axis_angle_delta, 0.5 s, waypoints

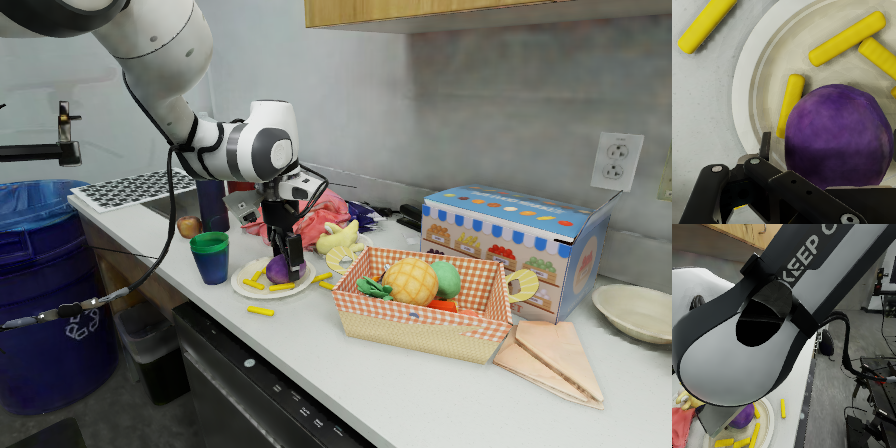R 605 260 23, -2 -2 -100, 28 96 -2, 88. Camera 189 -360 432, 62 68 -38, 73 -68 -3

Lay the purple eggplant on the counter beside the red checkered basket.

position: 0.1 0.1 -0.2; rotation: 0.55 -0.56 0.62 1.5; gripper: 2.9
